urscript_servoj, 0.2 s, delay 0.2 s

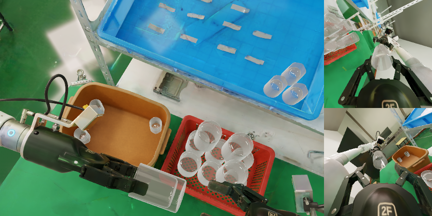R joints 91 -30 -89 57 -2 -91 15, 310 -64 351, 3 100 -5, 71 -5 -71, 95. L joints -95 24 93 -68 3 83 -38, 299 46 342, 3 -100 -8, -38 -8 92, 66. Camera 248 -7 886, 36 13 -92, 35 -94 0
servoj([1.5948, -0.5209, -1.5579, 0.9868, -0.0298, -1.5927, 0.2672]) # right
rq_move(2) # right
servoj([-1.6622, 0.4230, 1.6222, -1.1817, 0.0531, 1.4402, -0.6611]) # left
rq_move(78) # left

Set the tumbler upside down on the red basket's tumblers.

servoj([1.5469, -0.5212, -1.5520, 0.9838, 0.0068, -1.6169, 0.2410]) # right
rq_move(0) # right
servoj([-1.5903, 0.4469, 1.6066, -1.1723, -0.0127, 1.4610, -0.5928]) # left
rq_move(189) # left
